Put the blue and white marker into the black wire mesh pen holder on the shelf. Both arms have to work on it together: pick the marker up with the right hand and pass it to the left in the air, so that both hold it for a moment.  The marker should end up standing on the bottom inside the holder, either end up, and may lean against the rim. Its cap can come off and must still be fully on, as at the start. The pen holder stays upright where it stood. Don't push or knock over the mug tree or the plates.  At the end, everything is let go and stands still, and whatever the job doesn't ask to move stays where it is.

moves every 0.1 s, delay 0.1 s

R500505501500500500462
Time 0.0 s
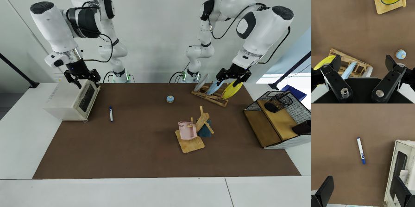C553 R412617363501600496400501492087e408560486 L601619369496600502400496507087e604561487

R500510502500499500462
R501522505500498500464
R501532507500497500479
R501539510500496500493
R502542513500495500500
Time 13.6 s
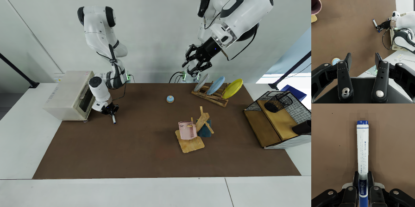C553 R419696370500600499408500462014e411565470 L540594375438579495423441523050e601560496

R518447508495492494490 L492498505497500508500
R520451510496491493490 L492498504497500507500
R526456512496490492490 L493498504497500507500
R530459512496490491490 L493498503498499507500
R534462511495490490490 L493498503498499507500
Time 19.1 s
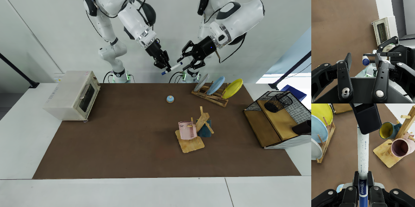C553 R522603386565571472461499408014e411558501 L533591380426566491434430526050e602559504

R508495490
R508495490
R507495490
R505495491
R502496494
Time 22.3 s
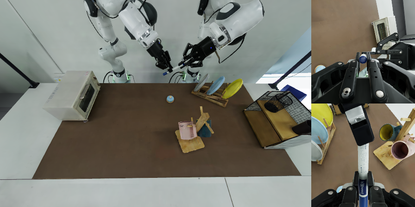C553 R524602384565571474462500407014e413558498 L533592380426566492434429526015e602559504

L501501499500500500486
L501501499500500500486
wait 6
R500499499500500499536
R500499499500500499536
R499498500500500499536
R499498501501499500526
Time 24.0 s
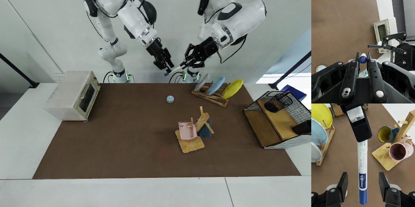C553 R523599384566570472462499407050e412558500 L537590378426566490434429524014e603559503

R479468511 L543481492
R477466511 L545488493500503498490
R477466511 L545494493500502497490
R478470510 L546499493500501495490
R480474509503501501500 L547502494501499492490
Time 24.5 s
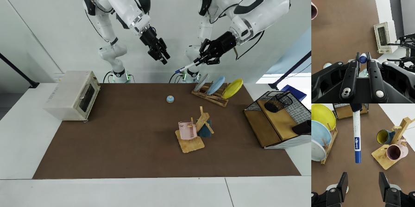C553 R516586387567569473464498407050e409558504 L554585376425565488434428524014e604559503

R484481508503501501500 L548503494501497490490
R488486506503501502500 L548502495501495488490
R492493504504501502500 L549502496502494488490
R495497503504502502500 L549501498502493487490
R497500502504502501500 L550501499503492487490
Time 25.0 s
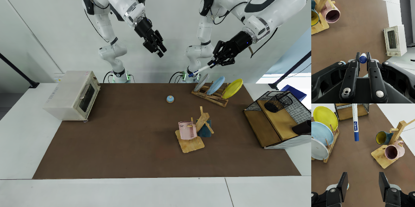C553 R512580389567569473464498407050e407558507 L570587373432571482427435520014e605559503

R498502501504502501500 L549500500503492487490
R498502502503501501500 L549499501504491488490
R498502502503501501500 L549499501504491488490
R498501501503501501500 L550500501504490488490
L550500501503490488490
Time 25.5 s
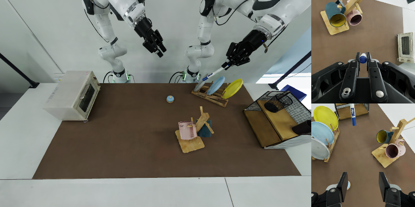C553 R512581389566570474463500407050e407558507 L589588371445580475417446510014e606559503

L550500501503490488490
L550500500503490488490
L551500499503490488490
L551500497502489487490
L551501495502489487490
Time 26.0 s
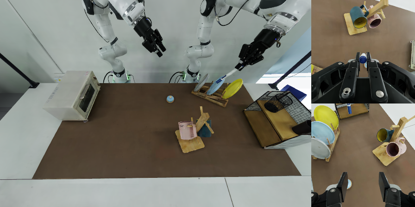C553 R511580389566571474463501407050e407558507 L605589371457585472411455500014e607559503

L551501494502489487490
L551501493502489488490
L552501492502489488490
L553502491502488488490
L553502490502488488490
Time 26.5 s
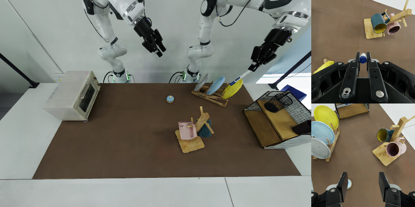C553 R511580389566571474463501407050e407558507 L623590370471590467406466489014e607559503

L553503489502488488490
L553502489502489488490
L553502489503489487490
L553502490503489487490
L553502489502488488490
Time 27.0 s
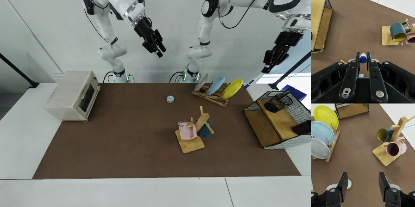C553 R511580389566571474463501407050e407558507 L641592368487593465405478477014e608559501

L554502489502488488490
L555502490502488488490
L555501490502488488490
L554501490502489488490
L554501490502490488490
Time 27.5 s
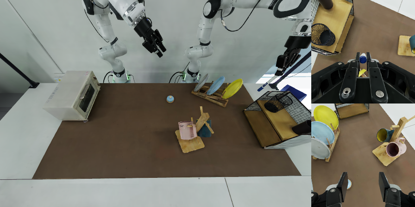C553 R511580389566571474463501407050e407558506 L659594366502594465407489465014e610560497

L554501490502491490490
L554501489502492492490
L555501489502494494490
L556500489502496495490
L556501489502499495490
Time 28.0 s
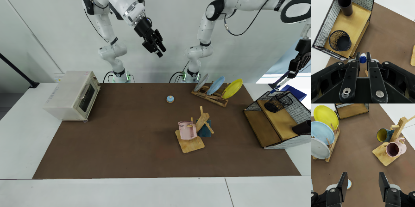C553 R511580389566571474463501407050e407558506 L678597365512593466410496456014e613561490

L552501488502500496490
L538500488
L531501487
L525501488
L523501490
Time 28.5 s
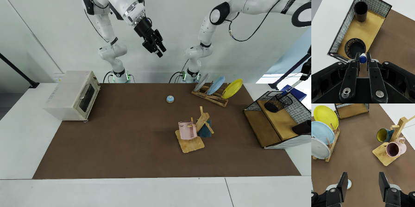C553 R511580389566571474463501407050e407558506 L692599363516593467411499455014e617563483

L521501492
L516500493
L512502493
L509503493
L508504493
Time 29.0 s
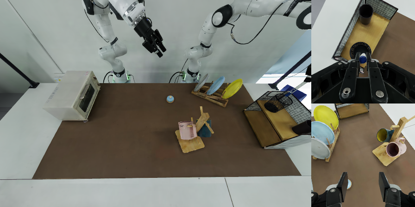C553 R511580389566571474463501407050e407558506 L698601362516593468411500455014e619565480

L508504493
L509505493
L509504493
L507502493
L505500494
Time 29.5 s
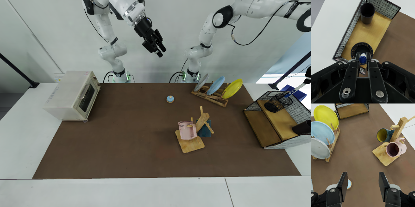C553 R511580389566571474463501407050e407558506 L699603362516594468411500455014e620565479

L504499494
L503498494
L503498495
L503499495
L501499496
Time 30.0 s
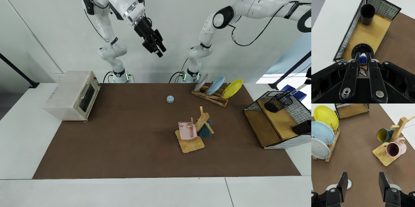C553 R511580389566571474463501407050e407558506 L701603361516593468410500456014e620566478

hold
hold
L498500502
L498500503
L498500503
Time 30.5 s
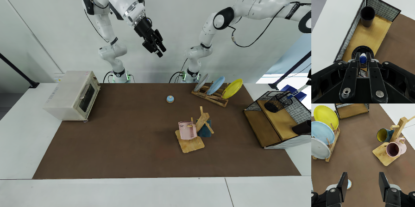C553 R511580389566571474463501407050e407558506 L701603360516593467410500456014e621566476

L498500503
L498500503
L498500502
L498500502
L498499502
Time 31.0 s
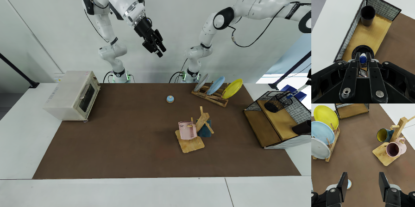C553 R511580389566571474463501407050e407558506 L701603360516593468410500456014e621566476

L499499502
L499505502
L499511501
L499524501
L499536501
L499545501
L499547501
L497536503
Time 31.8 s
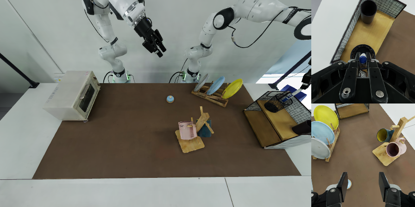C553 R511580389566571474463501407050e407558506 L701614359515594469410500456014e621566476

L496530504
L496523504
L496521504
L496519503
L497515503
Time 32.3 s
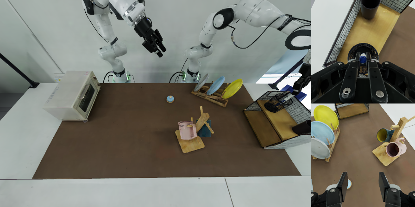C553 R511580389566571474463501407050e407558506 L701624360515594470410500456014e620566477

L497512502
L497510502
L496510501
L496511501
L496511501
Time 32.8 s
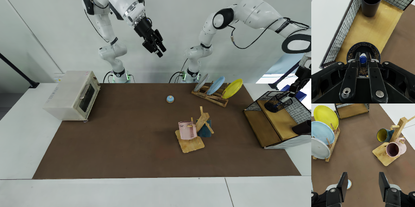C553 R511580389566571474463501407050e407558506 L702628360515594470410500456014e620566477

L496509501
L497506501
L497503501
L497502501
L497501501
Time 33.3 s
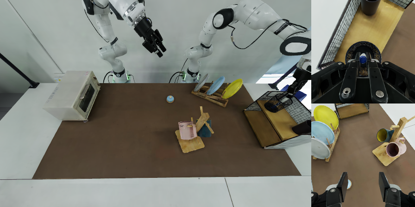C553 R511580389566571474463501407050e407558506 L701630360515594470410500456014e620566477

L497501501
L497501501
L497501501
L497500500
L498500500
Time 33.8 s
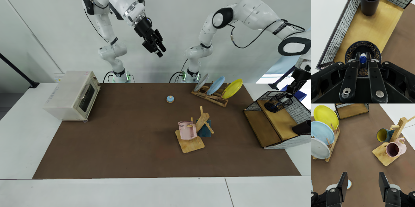C553 R511580389566571474463501407050e407558506 L701631361516593468410500456014e619565478

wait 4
L502500499
L502500499
L502500499
L502500499
L502500499500500500528
L502500499500500500528
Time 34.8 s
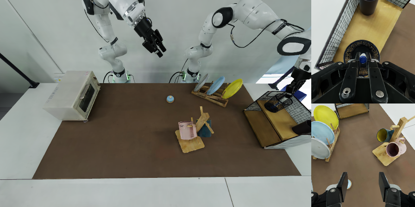C553 R511580389566571474463501407050e407558506 L700630361516593468410500457014e619565479

L502498499500500500528
L502497499500500500517
L502493499
L501489499
L501479499
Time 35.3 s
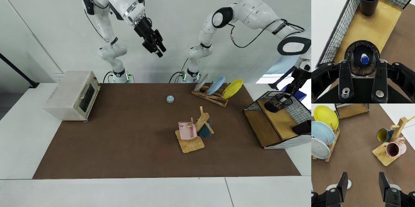C553 R511580389566571474463501407050e407558506 L701629360516593467410500456042e619565479

L500472500
L497462503
L495454505
L493455508
L492458509
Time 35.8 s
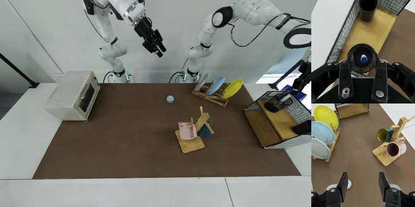C553 R511580389566571474463501407050e407558506 L700619360516593466410500457042e619565480

L493469510
L494479509
L496489507503498500500
L498496506503498500500
L499499505503498500500
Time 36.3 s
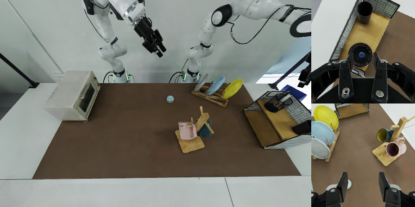C553 R511580389566571474463501407050e407558506 L698608361515592465409499458042e618564481

L499500506503498500500
L499500506503498500500
L499500506503498500500
L500499505503498500500
L501499504502498499500
L502499502
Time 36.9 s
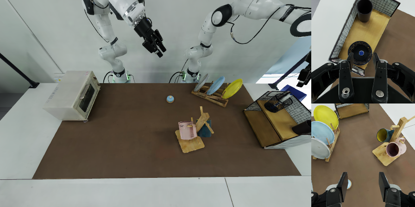C553 R511580389566571474463501407050e407558506 L698608363515593467410499457042e618564481

hold
hold
hold
hold
hold
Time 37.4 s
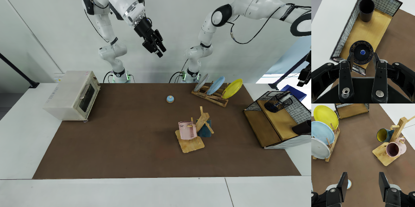C553 R511580389566571474463501407050e407558506 L698608363516593468410500457042e618564481

hold
hold
hold
hold
hold
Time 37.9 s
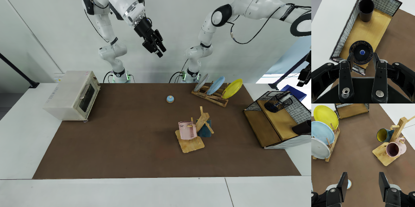C553 R511580389566571474463501407050e407558506 L698608363516593468410500457042e618564481

hold
hold
hold
hold
hold
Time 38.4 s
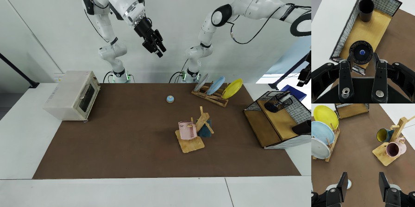C553 R511580389566571474463501407050e407558506 L698608363516593468410500457042e618564481

done
